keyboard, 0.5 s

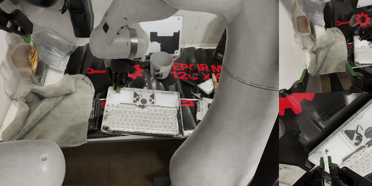R -57 645 569, -10 98 -14, 79 0 -62, 12. L -318 324 441, -3 90 43, 100 0 7, 87. Camera 694, 5 76 65, 100 -6 0

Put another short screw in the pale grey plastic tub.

R> d1 f6 s6 e1
